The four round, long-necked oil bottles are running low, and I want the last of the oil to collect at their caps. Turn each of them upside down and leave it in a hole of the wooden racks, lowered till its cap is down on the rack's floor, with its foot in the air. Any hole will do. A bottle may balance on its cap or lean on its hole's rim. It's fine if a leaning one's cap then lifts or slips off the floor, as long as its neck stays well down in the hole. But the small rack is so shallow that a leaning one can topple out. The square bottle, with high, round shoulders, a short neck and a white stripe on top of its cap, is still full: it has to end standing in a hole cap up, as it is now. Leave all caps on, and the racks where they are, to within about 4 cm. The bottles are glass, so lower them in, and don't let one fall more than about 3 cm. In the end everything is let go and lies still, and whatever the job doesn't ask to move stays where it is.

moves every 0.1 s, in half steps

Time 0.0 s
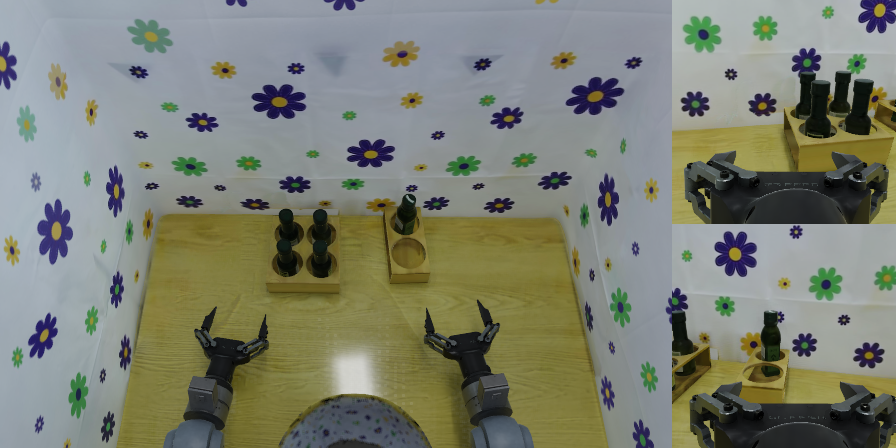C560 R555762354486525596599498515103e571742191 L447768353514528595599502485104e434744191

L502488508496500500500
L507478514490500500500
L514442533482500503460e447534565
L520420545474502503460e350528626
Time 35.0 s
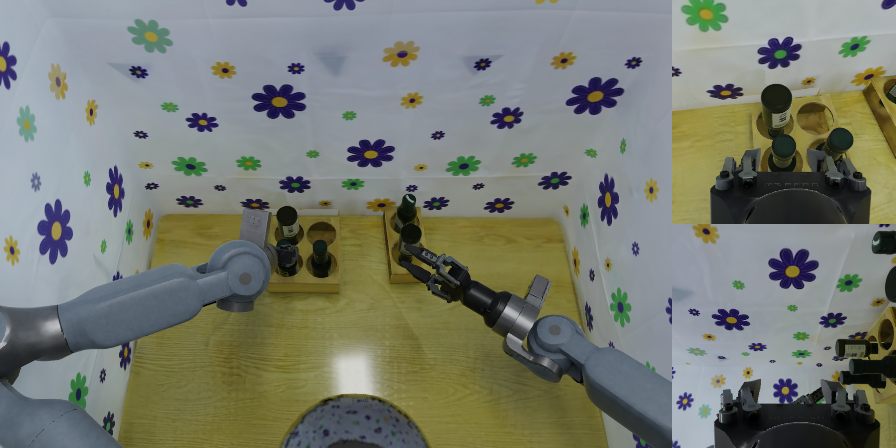C560 R527724361418500557500600501065e640687254 L467750379510582556599500483053e379674298

L497498484
L497500488
L500500494
hold
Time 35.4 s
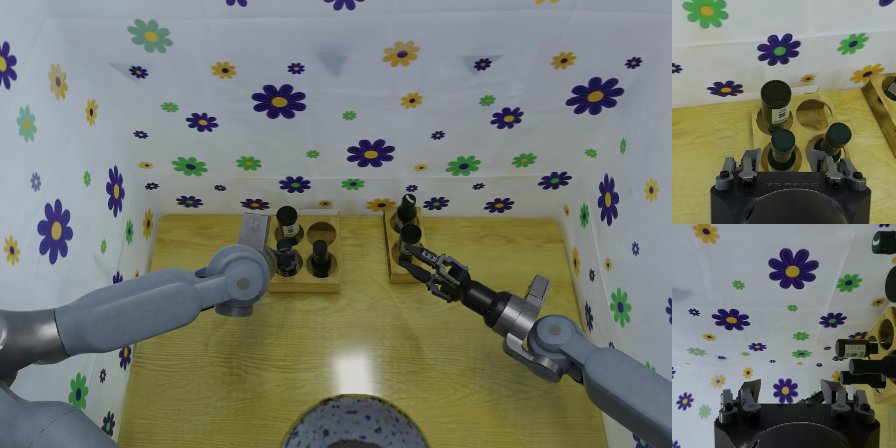C560 R527724361418500557500600501065e640687254 L467750377510582556599500483053e379674297

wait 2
L500512506
L503524514
L507544524
L510556532
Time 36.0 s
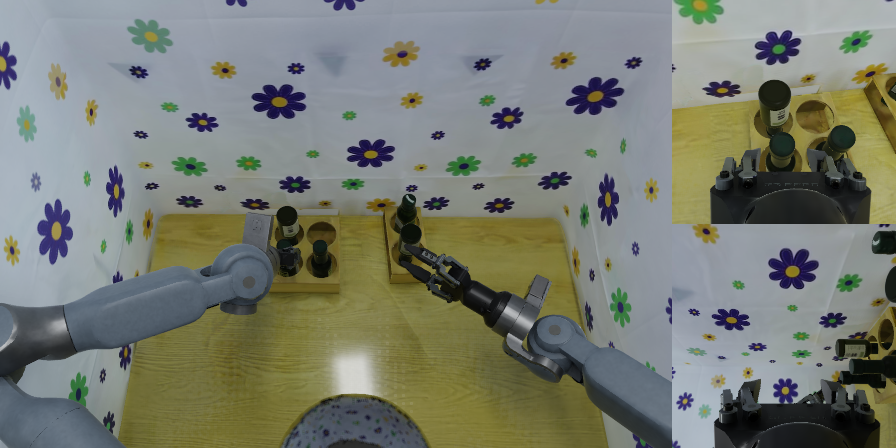C560 R527724361418500557500600501065e640687254 L468755380510582557599500483053e380675299

L505554530
L503544526
L501524516500500500460
L500510506500500500460
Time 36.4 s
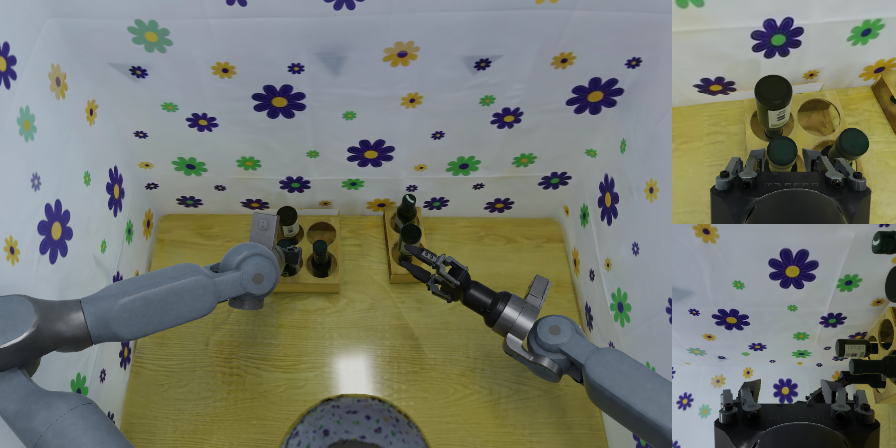C560 R527724361418500557500600501065e640687254 L469762384510582556599500483037e383678303

L500502502500500500460
L500502502500500500469
L500484502500500500469
L500466500500500500469
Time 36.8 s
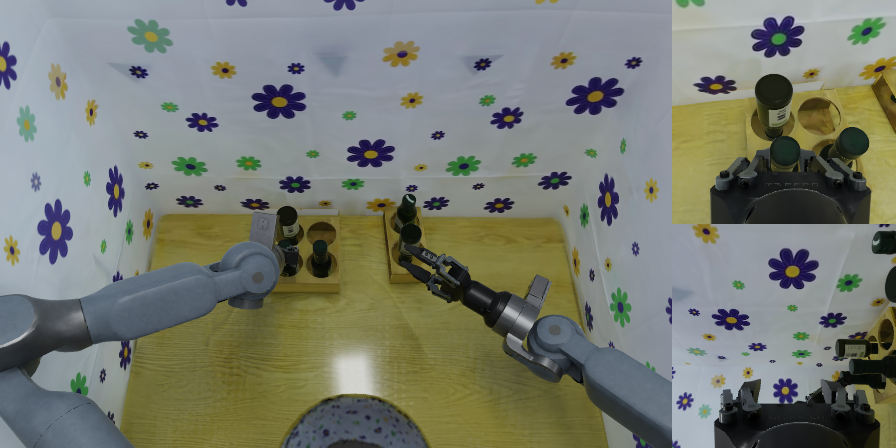C560 R527724361418500557500600501065e640687254 L469762384510583556599500483032e383678303

L500438504
L502422506
L502422506e494484492
L502424506e494484490
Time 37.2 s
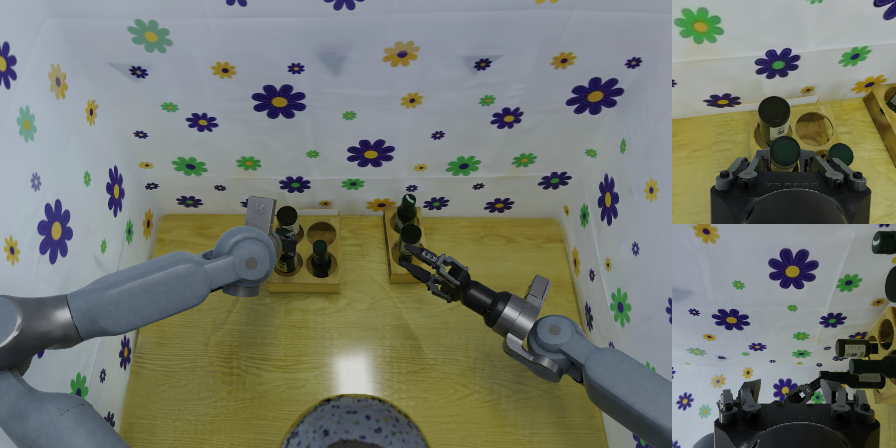C560 R527724361418500557500600501065e640687254 L469750384510583556599500483032e382674301

L502424504502500496490
L502420506
L500420504502498490490
L502420504501498482490
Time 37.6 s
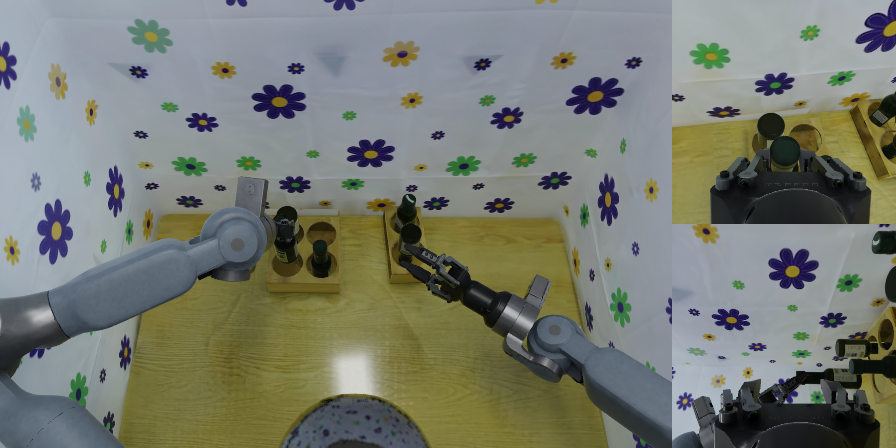C560 R527724361418500557500600501065e640687254 L469734384514582555599494484032e380670298

L498424506503498480490
L510436500501498472490
L522446491498496464490
L529470485498496462490
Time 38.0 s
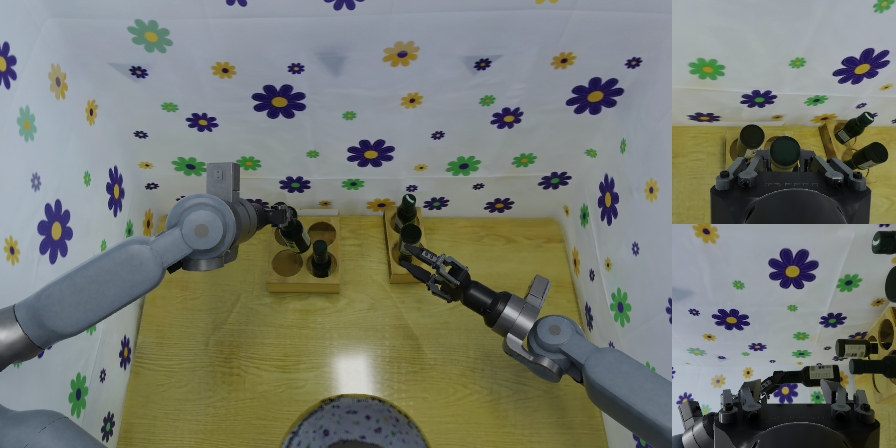C560 R527724361418500557500600501065e640687254 L472723383530578555595472486032e375670290

L539492478498496460490
L539508472496496460490
L539504474498498460490
L535502476498498460490
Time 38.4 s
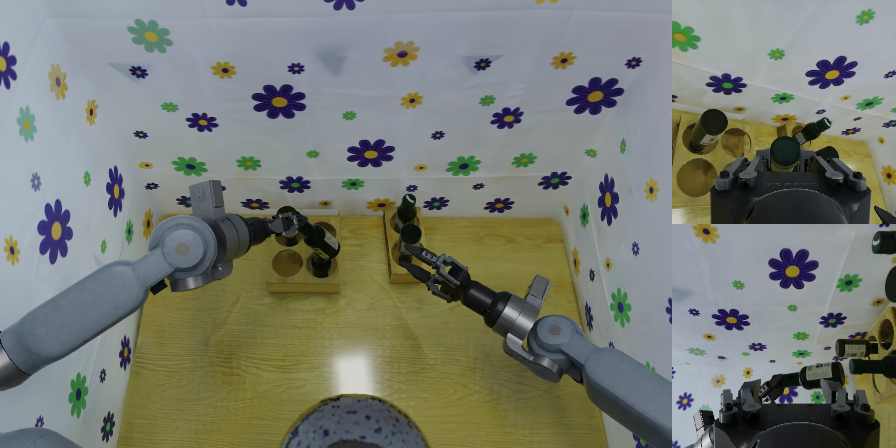C560 R527724361418500557500600501065e640687254 L479723379548569554585449489032e370674283

L531502478496496462490
L529502481496496462490
L529500481498498460490
L523502483498496460490e488532465
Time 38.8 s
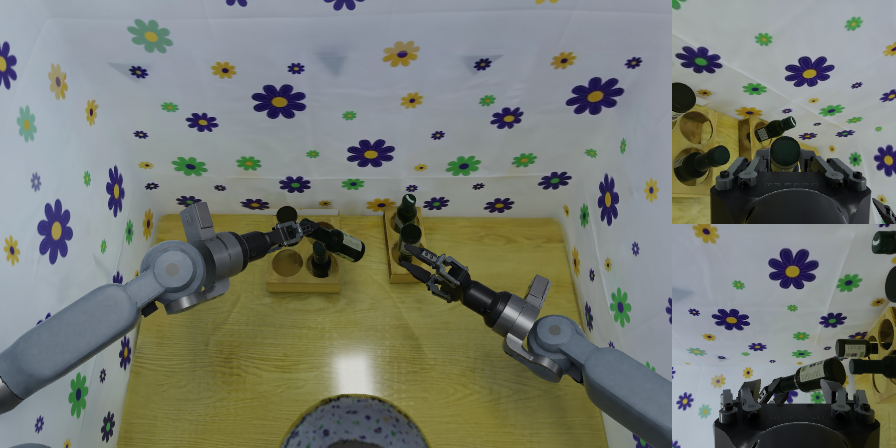C560 R527724361418500557500600501065e640687254 L486723374566551555565424493032e367680275

L519506485496496464490e491532470
L514502491497498478490
L512498493499498476490
L514490495501498470490
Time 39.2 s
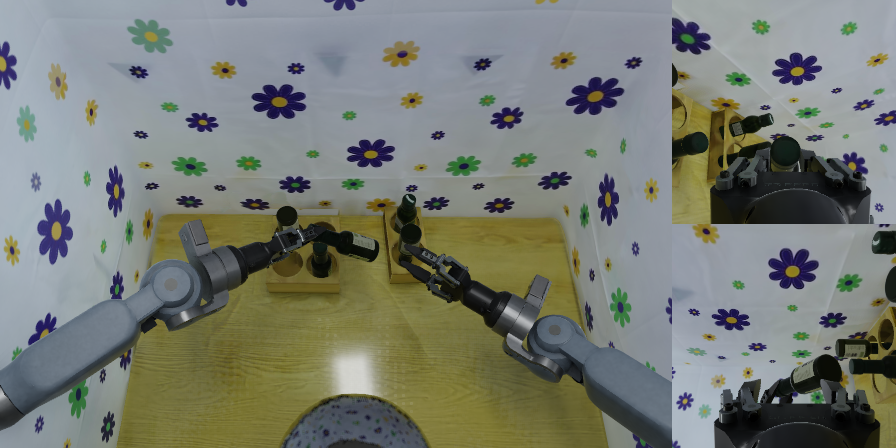C560 R527724361418500557500600501065e640687254 L490723372575537555548412495032e366684271

L506504494497498478490
L506502496497496474490
L510496496496496464490
L508506494494496460490
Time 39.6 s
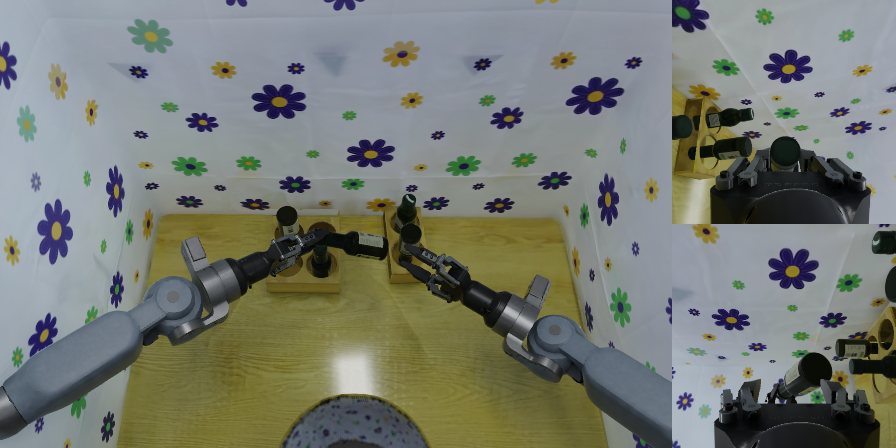C560 R527724361418500557500600501065e640687254 L492723371580521556527404498032e366687269

L504502498496496460490
L504502498496496460490e506538500
L502502498496496462490e508544502
L500500500497498478490
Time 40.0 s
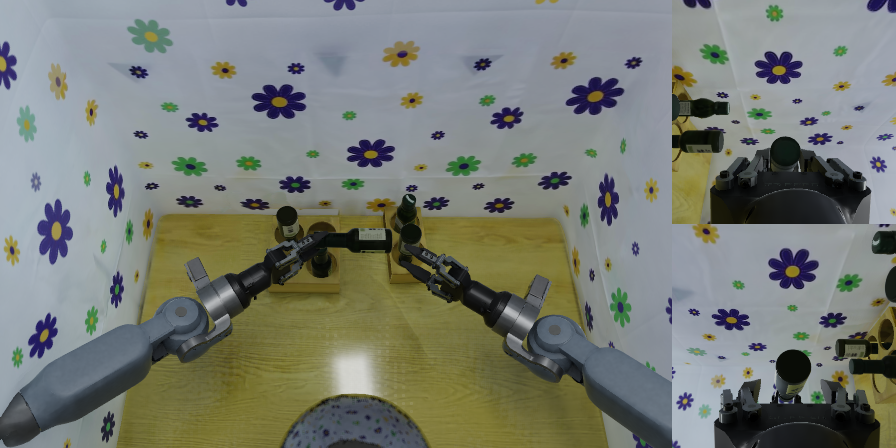C560 R527724361418500557500600501065e640687254 L492724370582502558502400501032e366693269

L500500502500500494490
L502490504
L504492500
L502492500
L502492500
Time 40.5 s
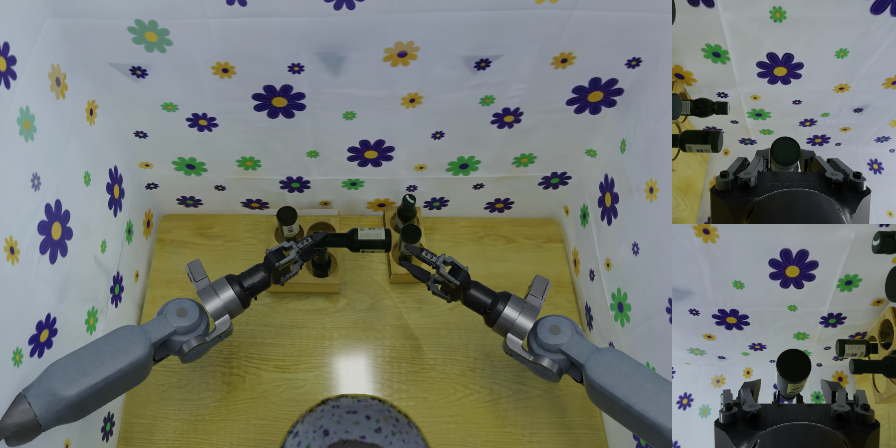C560 R527724361418500557500600501065e640687254 L492724371582501558500400501032e367694270

L502494500
L502496500
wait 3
R488500509
R475500519500500502500
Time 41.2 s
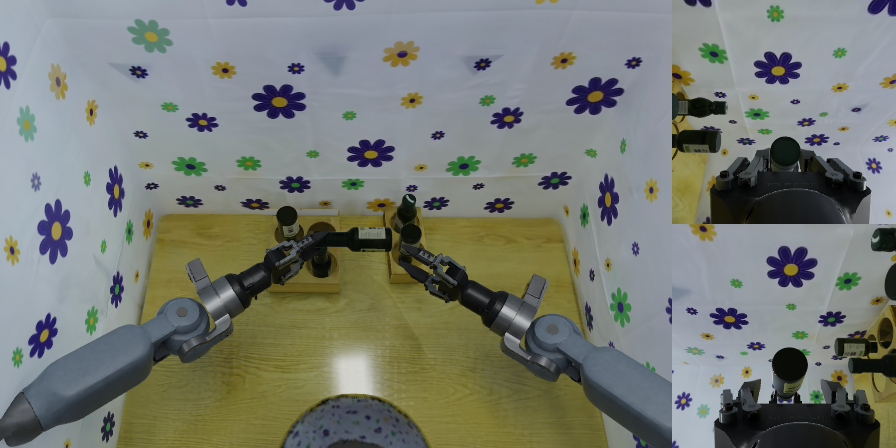C560 R525724362417500556500600500065e639689255 L492724371582500558500400500032e367694270

R460500534
R450502545
R466498534
R475496527
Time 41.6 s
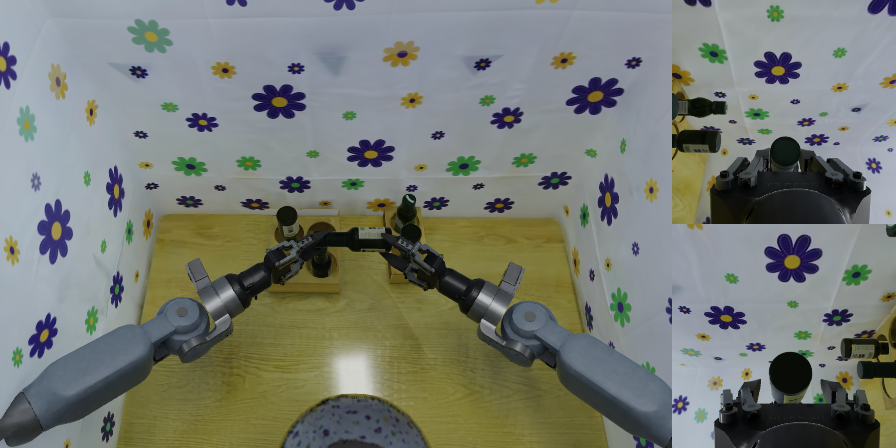C560 R516724368417499556499600500065e637697262 L492723371582500558500400500032e367694270

R473500529
R479498519500502502460
R496498510500502500460e494518500 Le500512492
R504500506500502500460e498512494 Le502514492
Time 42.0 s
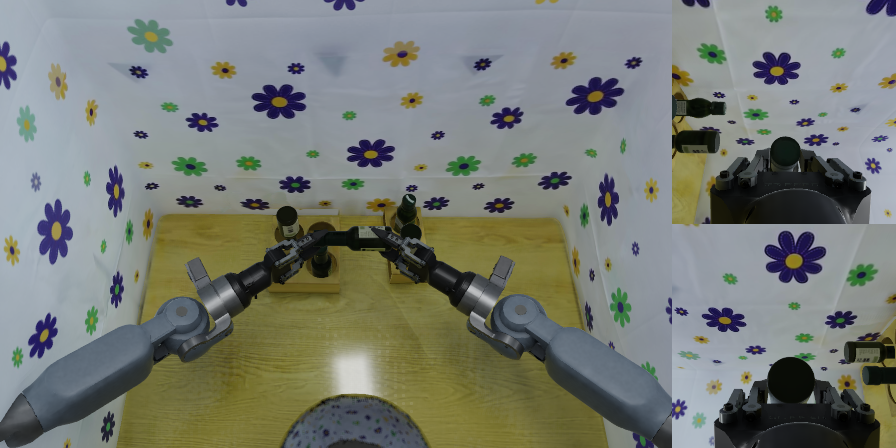C560 R513724371418499557499600501046e635701265 L492723371582500558500400500032e367694269

R502504502500500500460
R502504502500500500460
R502502504500502500460
R502502504 L500502498500500500535
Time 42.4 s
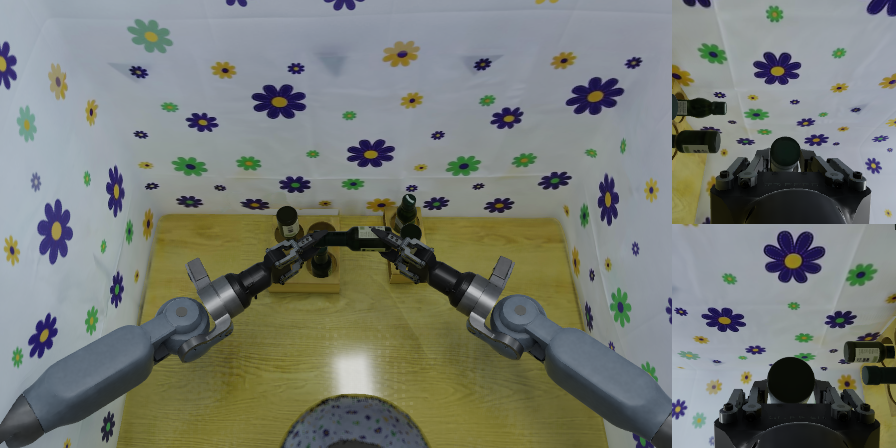C560 R513724371418499557499600501046e635702264 L492723371582500558500400500033e367695269

L500502498500500500535
L490502491500500500531
R498494498 L477506485498498500513
R498494502502498498490 L457506472498492500500
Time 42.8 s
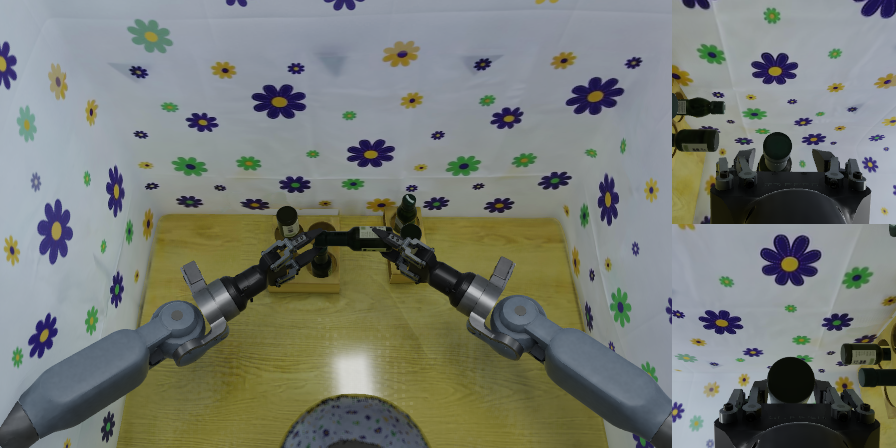C560 R513725372418500557500600500046e635702264 L489722368581499559499400500065e366693265

R498496506502496494490 L448506457498488500500
R498496508502498494490 L456510460498490502500
R499496518505498488490e494510506 L462508458498490502500
R497498524507494480490e493512512 L452506452498484500500
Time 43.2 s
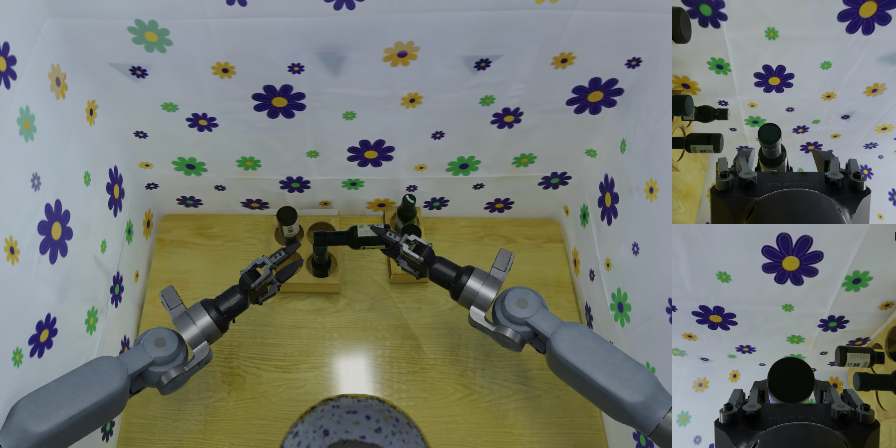C560 R513726373417504556506600502046e634703265 L481722362577499564499400499065e363687256

R499494526507494482490 L454508450498484500500
R498494532507494476490 L462508452498492502500
R494498538508492468490 L460506454498496502500
R492490544512492467490 L471508471
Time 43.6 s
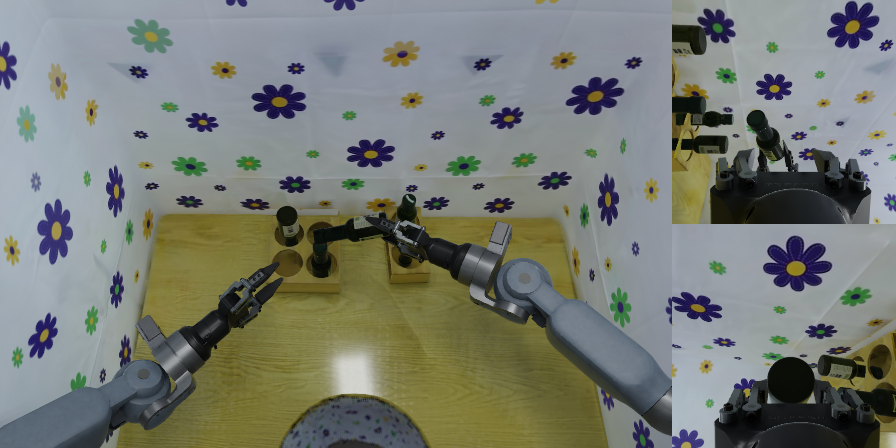C560 R512727380416520551528596508046e632703272 L471723352572499570499400500065e362677245

R490494545512492467490 L489508487
R486498543510490465490 L496506494
R484500541510490465490 L496506496
R482498541512490465490 L496506498
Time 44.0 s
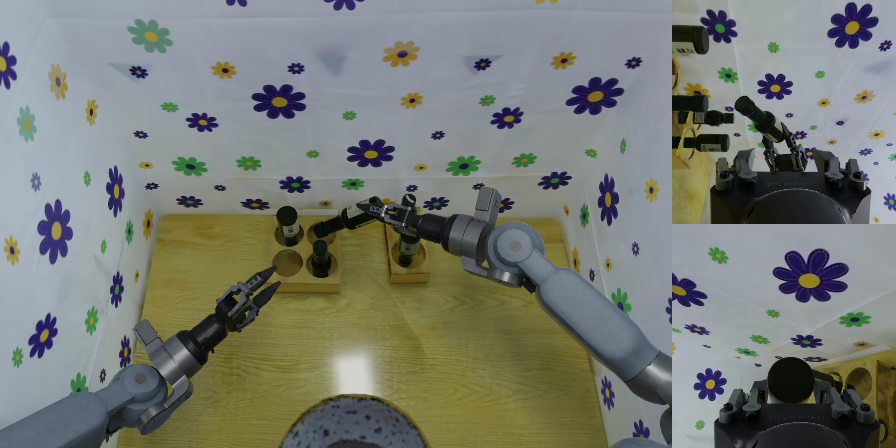C560 R509728388420538547551584518046e627703283 L471723351572499570499400500065e362676243

R480502539510490465490 L498506500
R476502537510492467490 L496506500
R476504537510492467490 L496506500
R474510535510490465490e465464566 L498506500
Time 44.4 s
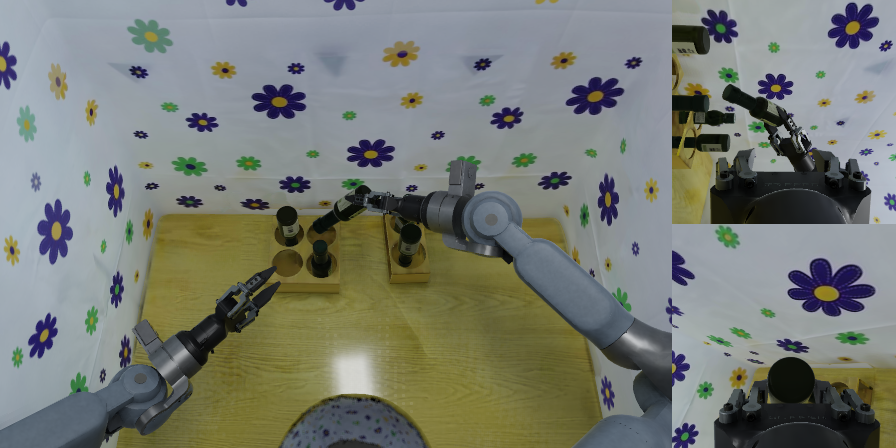C560 R505729394428552545566570526046e621702294 L471723351572500570499400500065e362676243

R472510537510490465490e463452568 L498504500
R474512535510492463490
R472514533510492463490
R467518530510490465490
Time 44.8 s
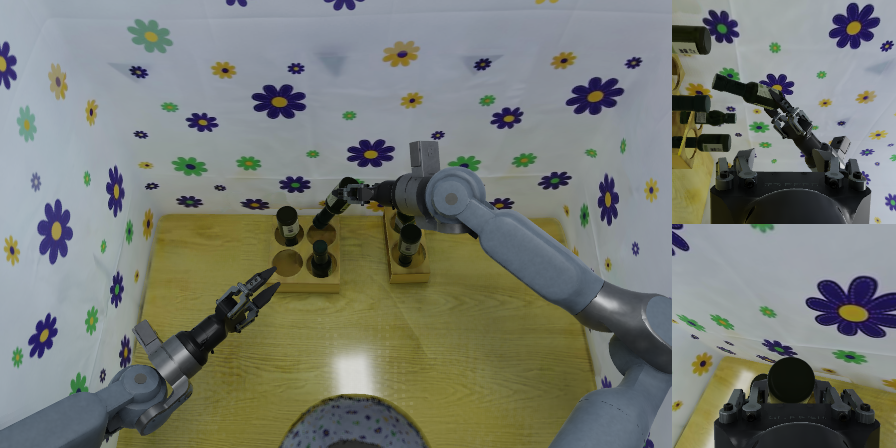C560 R498733401442567545581546537046e611694309 L471723351572500570500400500065e362676243

R467522530510490465490e449444557
R469534520510490465490e449438553
R471542513512492463490
R468554504510492463490
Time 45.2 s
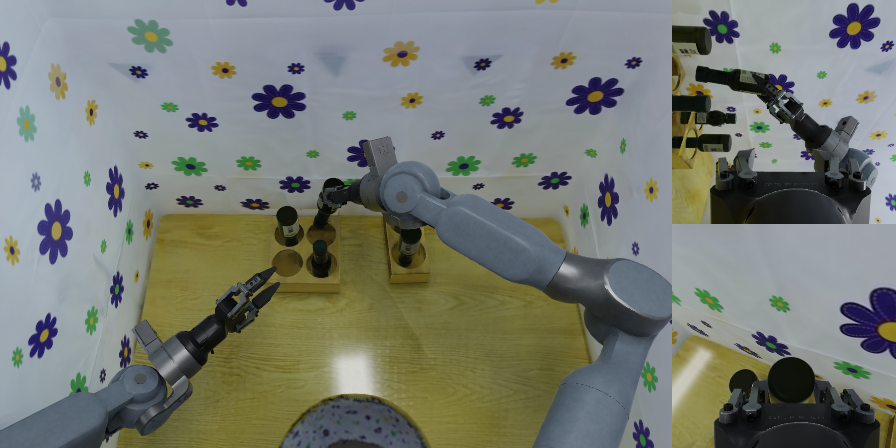C560 R493740405455576547587524544046e601686318 L471723351572500570500400500065e362676243

R464562494508490466490e438468539
R480540497505494480490e461458526
R492534502505498486490
R496536508505500486490
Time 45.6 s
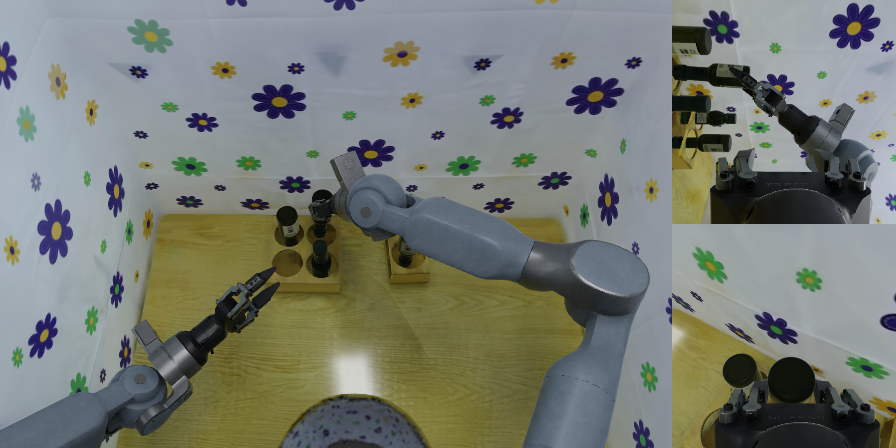C560 R487750404467581549587506549046e592681324 L471723351572500570500400500065e362676243

R486546497503496486490
R494528498502498492490e479466511
R502522504e486456509
R506514510
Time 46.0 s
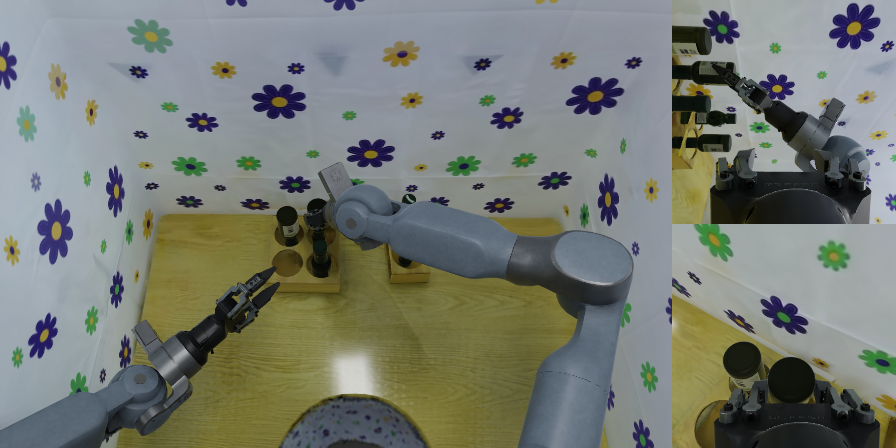C560 R486757403470582549586502551046e588677326 L471723351572500570500400500065e362676243

R504522504
R502520502e490478504
R500516502e486468505
R504510506504500496490
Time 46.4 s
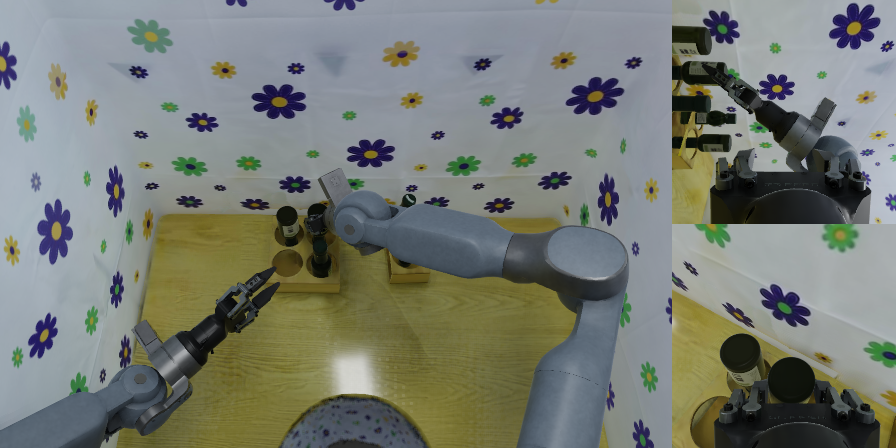C560 R486761403470582549586501551046e586674327 L471723351572500570500400500065e362676243

R504510506
R502514504
R502510504e488478503
R502504504e490474502
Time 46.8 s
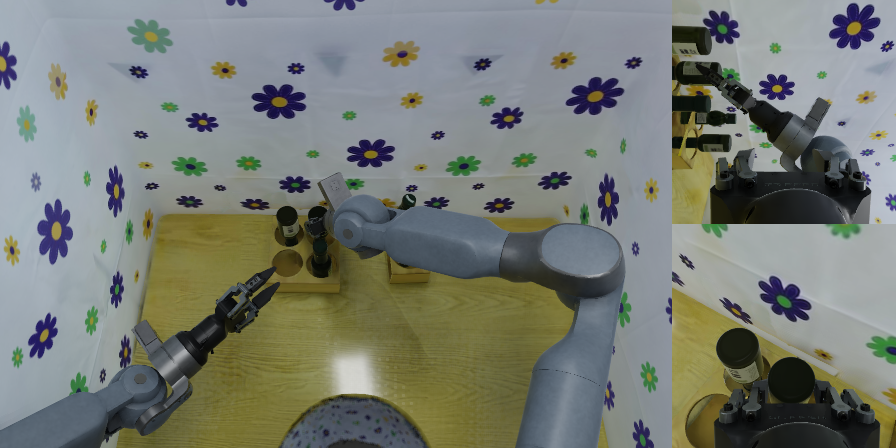C560 R486763402471582549586500551046e585673327 L471723351572500570500400500065e362676243

R502494506
R502496506
hold
R502498504
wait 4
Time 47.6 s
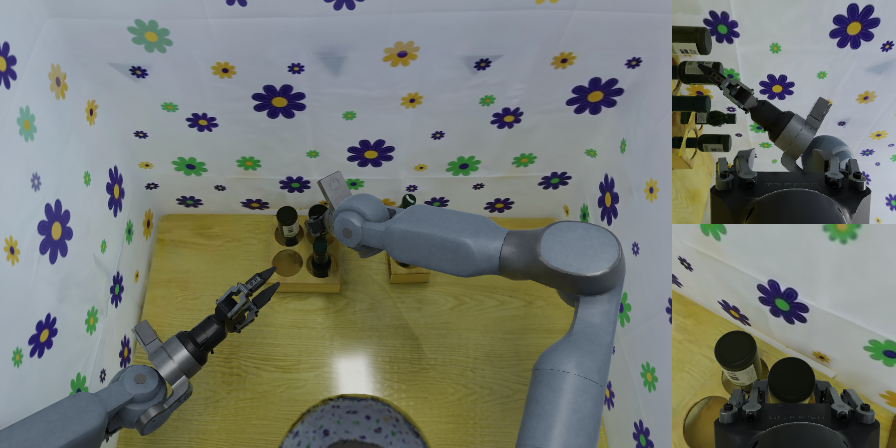C560 R486763403471582550586500550046e584671328 L471723351572500570500400500065e362676243

R500504500
R500510500
R500514500
R500514498e492488502
R500514498e490484502
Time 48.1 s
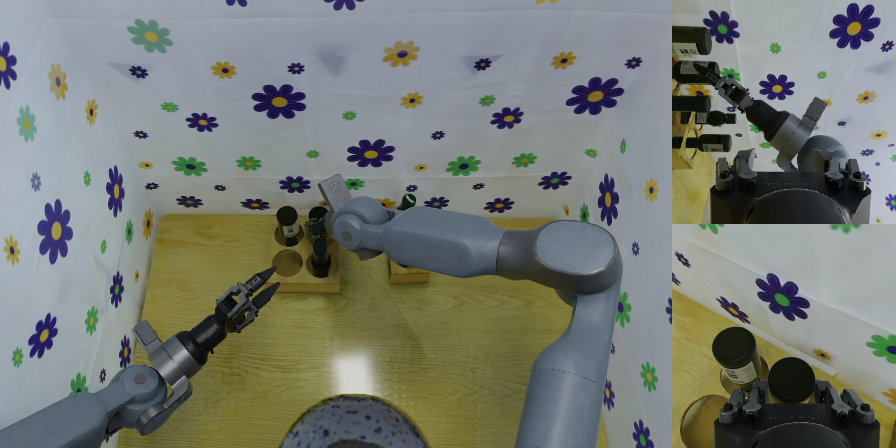C560 R486765403471582550586500550046e583671328 L471723351572500570500400500065e362676243

R500510500
R502512500
R500500500
R500500500
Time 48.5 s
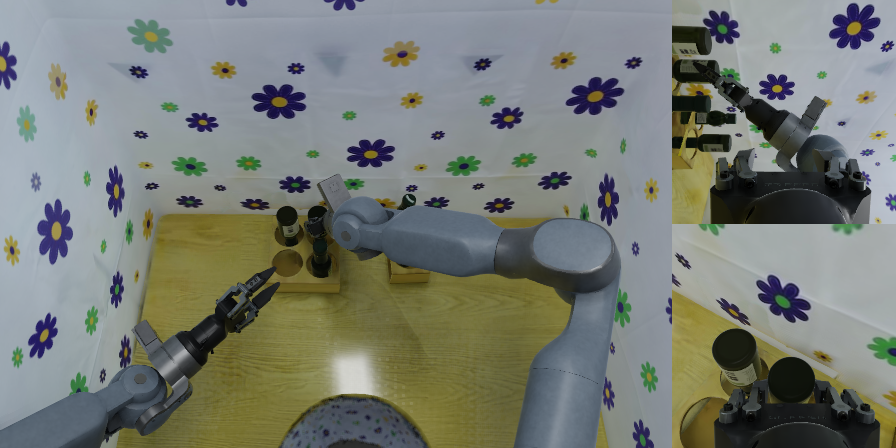C560 R485765404471582550586500550046e582670328 L471723351572500570500400500065e362676243

hold
hold
R500502498500500500520
R500502498500500500520
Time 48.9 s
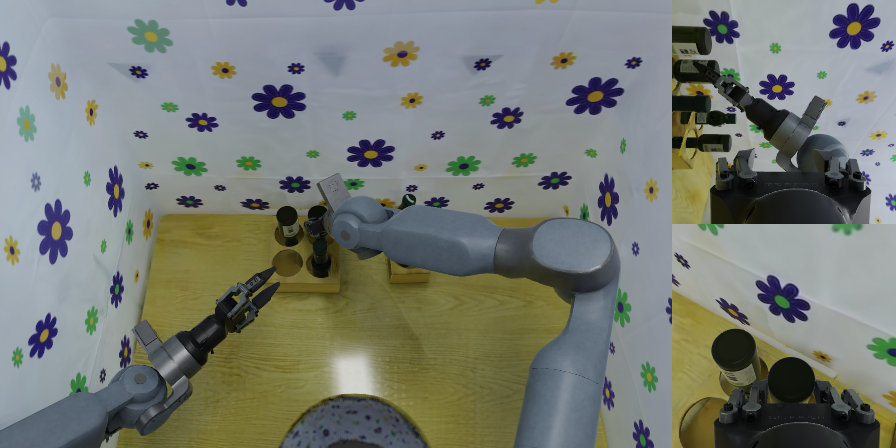C560 R486765404471582550586500550053e582669328 L471723351572500570500400500065e362676243

R500500498500500500518
R500500498500500500506
R504492492
R505484488e508474496
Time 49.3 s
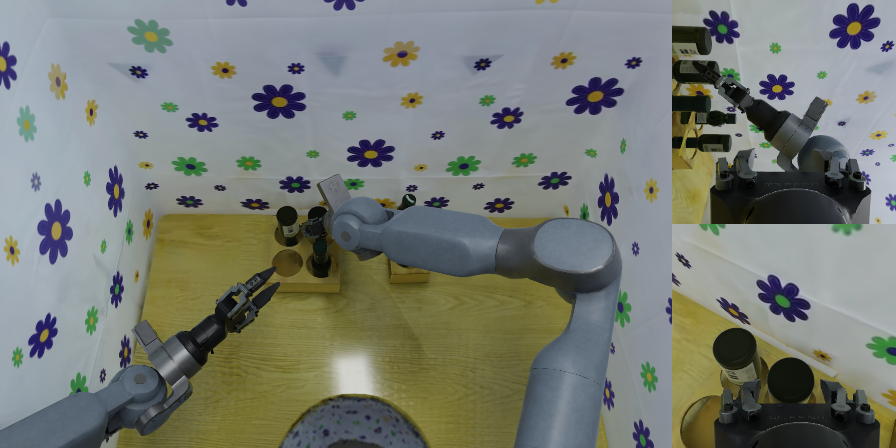C560 R486764403471582550587500550065e583668328 L471723351572500570500400500065e362676243

R511460479e517460489
R517444471
R516446453500508500500
R509454439500514500500
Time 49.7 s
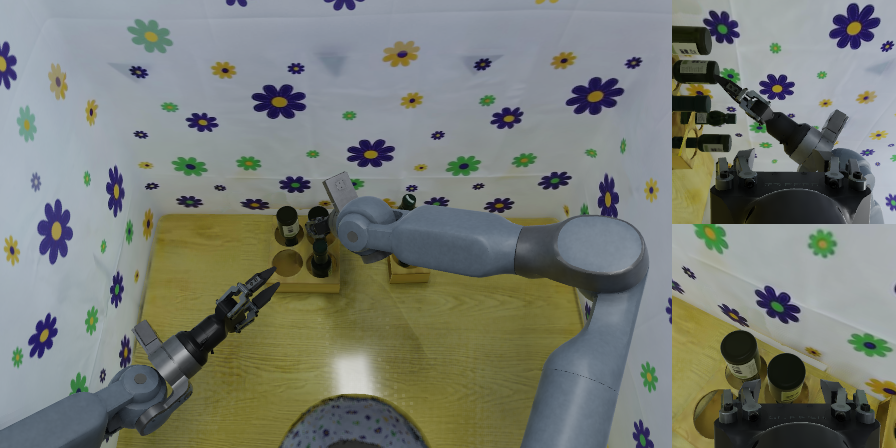C560 R489754397474582552589499546065e587662325 L471723351572500570500400500065e362676243

R498474428498520502487
R497486436500522502487
R493496442498520500490
R492500464498510500500
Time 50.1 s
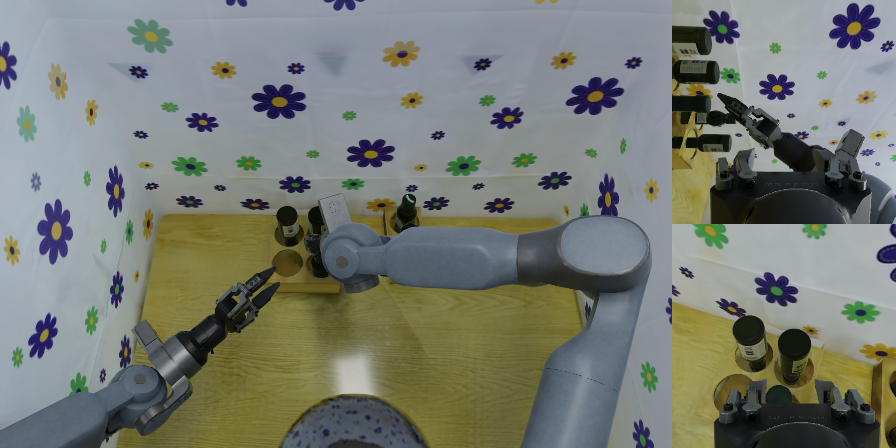C560 R489751385482582555595500532052e586660325 L471723351572500570500400500065e362676243

R493498472500508500500
R501498474500512500500
R492500468498508500500e492514506
R497500476500508500500e496516504
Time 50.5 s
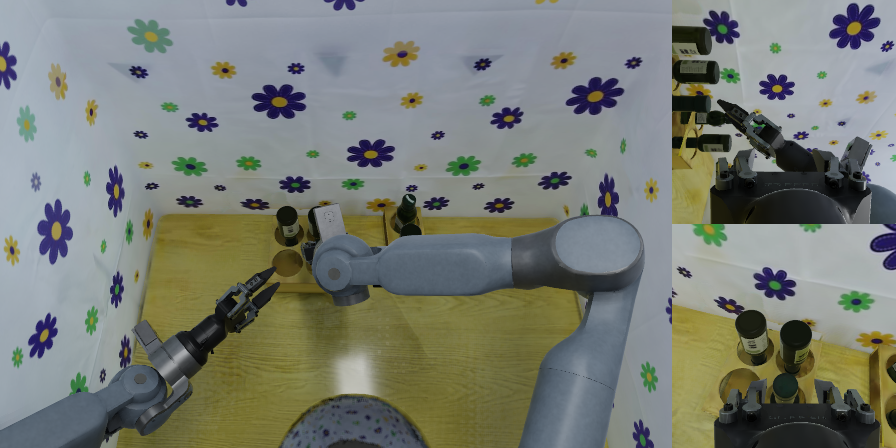C560 R489750381486581556597500524052e585661326 L471723351572500570500400500065e362676243

R497502478500508500500
R495502478498506500500
R495502480498504500500
R497502482500506500500
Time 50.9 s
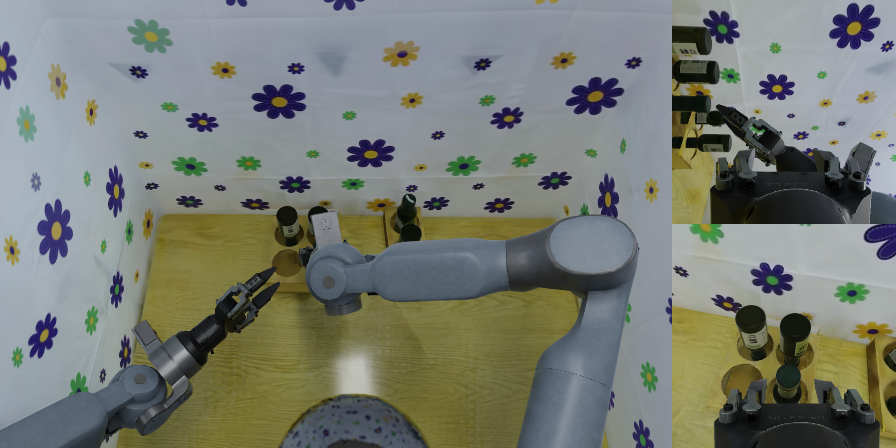C560 R489750378489582557598500520052e583662327 L471723351572500570500400500065e362676243

R499502484
R497502488
R500502496
hold
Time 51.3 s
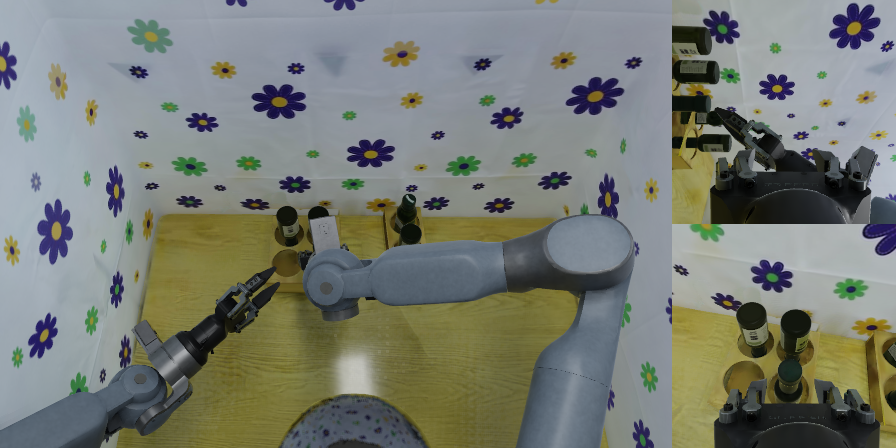C560 R489750376489582557598500519052e582662327 L471723351572500570500400500065e362676243

hold
R498512506
R499524512
R497544526
R498558536
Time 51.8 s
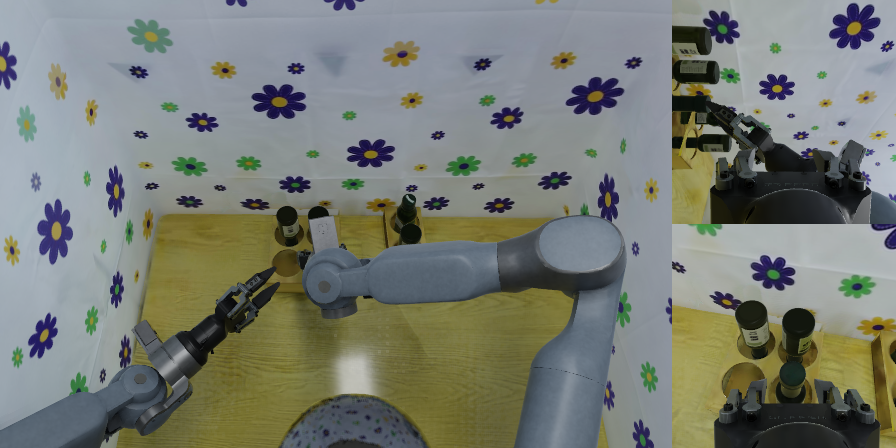C560 R488754379489581557598500519052e581664328 L471723351572500570500400500065e362676243

R500554534
R501542530
R499522518500502500460e498530502
R502510508500502500460e504524500
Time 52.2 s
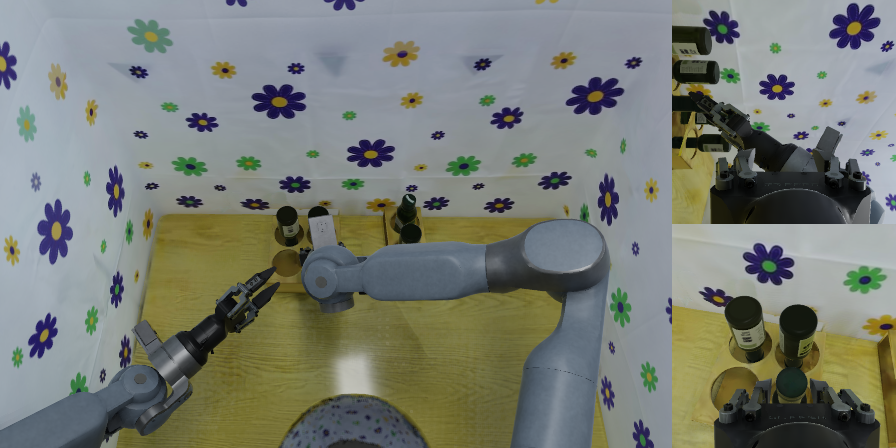C560 R487763384489582557598500518036e579670329 L471723351572500570500400500065e362676243

R500502500498500500460
R502502502500500500469
R502484502500500500469
R502468502500500500469
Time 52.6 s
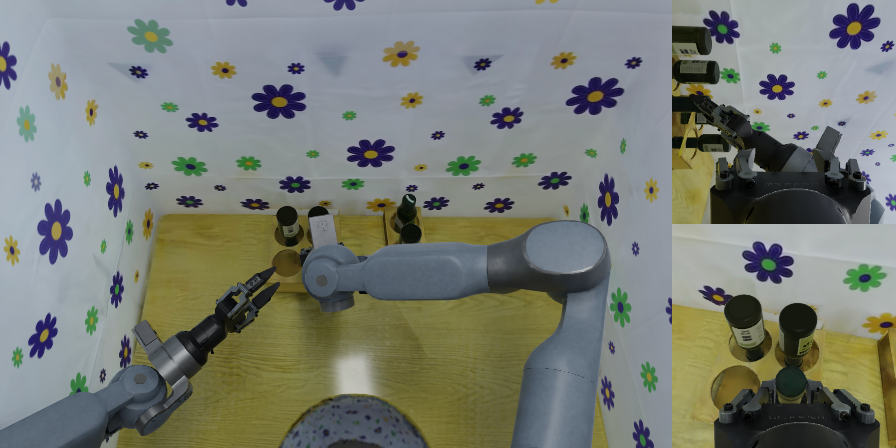C560 R488762384489582556598500518031e580670329 L471723351572500570500400500065e362676243

R500440504
R498424504
R498430504e512480493
R498430502502500506490e522488491
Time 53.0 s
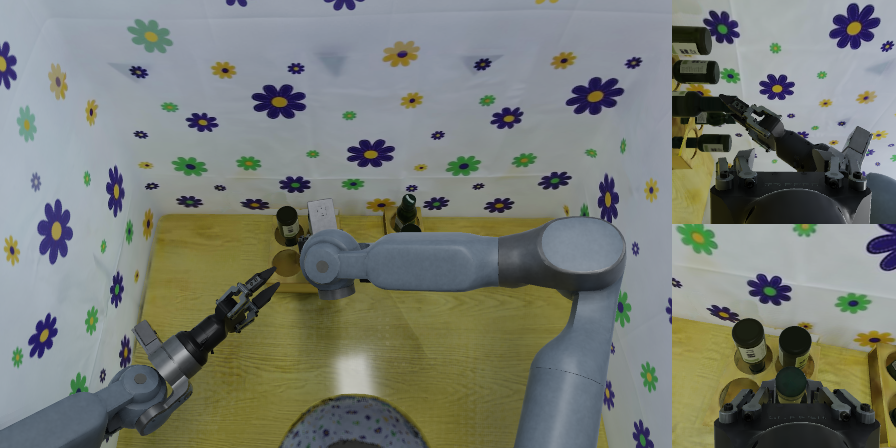C560 R488751384489582556598500518031e581666328 L471723351572500570500400500065e362676243

R500428500499502512490
R500432502500500510490
R512440497501500520490
R523448487498502532490
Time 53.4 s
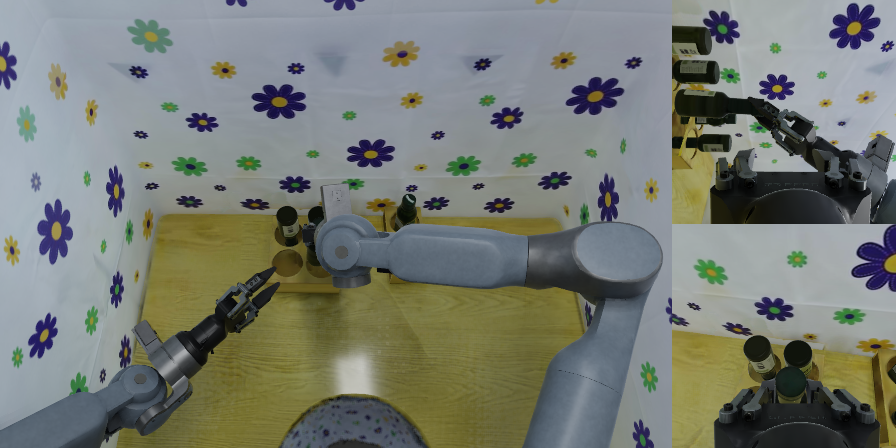C560 R489737383479581555598514517031e592664323 L471723351572500570500400500065e362676243

R541460484498504538490
R541474476498502538490e609552435
R545486472496502536490e603560427
R539486472496502536490
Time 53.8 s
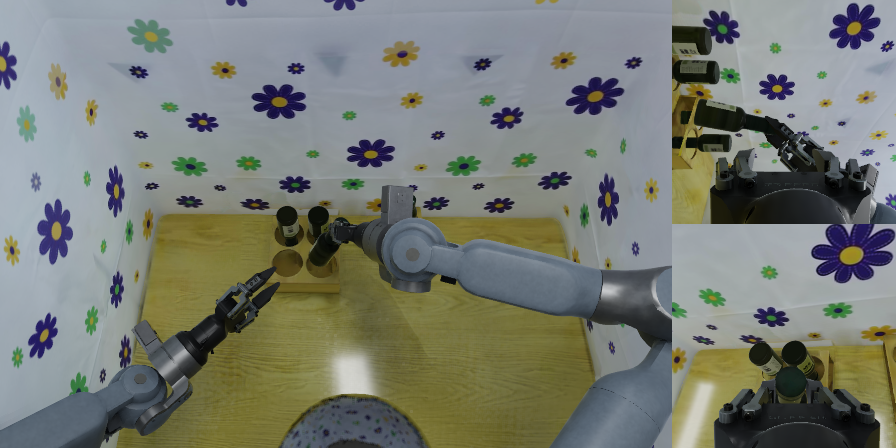C560 R498732379459573554591540514031e613672309 L471723351572500570500400500065e362676243

R539484476496502536490
R537484480498504538490 L502500502
R535484482498504538490 L508500508500504500500
R533488480496502536490 L517500515500508500500
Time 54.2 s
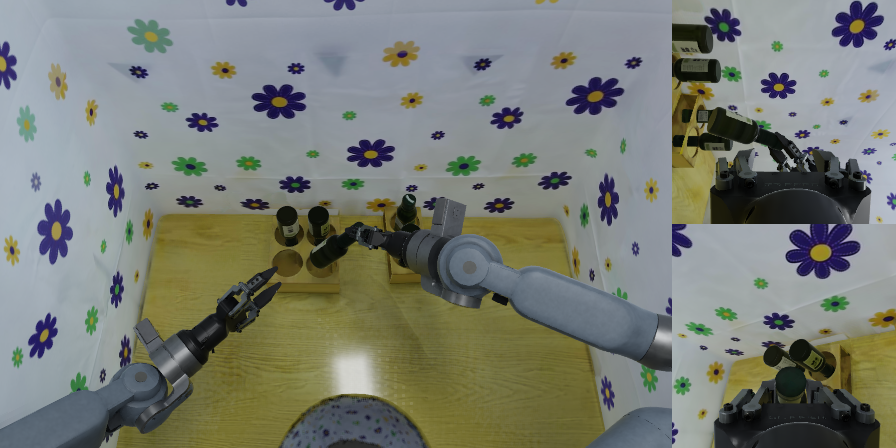C560 R505729376442561554576564511031e628678292 L472724351573501568500400501065e362677245

R531488482496502536490e544530420 L521496523502512498500
R529488485496504538490e536530422 L525496527502514498500
R525492487496504536490 L521498529500514500500
R523492489496504534490 L519496525500512500500
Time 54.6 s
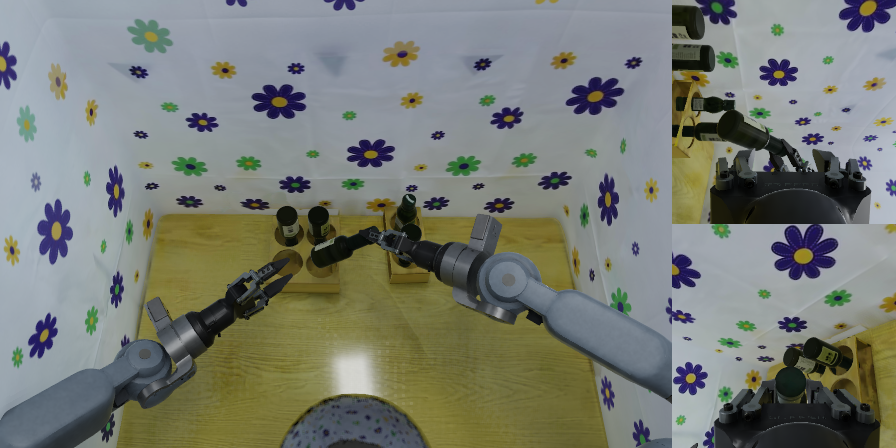C560 R510727373428545554557582507031e635683277 L477724356579500561499400501065e362682250

R514494493499502522490 L509496518502506500500
R516498497499502522490 L511498513502504500500
R512494495497502528490 L513498513
R518502497495504520490 L513496511500504500500
